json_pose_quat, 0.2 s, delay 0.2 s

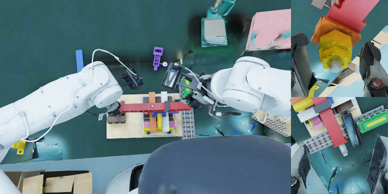R 374 -89 319, 23 36 -90, 90 -44 6, 62. L 374 153 195, 0 0 -100, -87 -50 0, 48. Camera 170 52 1050, 26 -2 -97, -7 -100 0
{"right": {"position": [0.374, -0.089, 0.319], "rotation": [0.092, -0.824, -0.523, -0.199], "gripper": 0.062}, "left": {"position": [0.374, 0.153, 0.195], "rotation": [0.000, -0.866, 0.500, 0.001], "gripper": 0.048}}

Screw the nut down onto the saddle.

{"right": {"gripper": 0.063}, "left": {"position": [0.374, 0.152, 0.195], "rotation": [0.001, -0.866, 0.500, 0.001], "gripper": 0.000}}
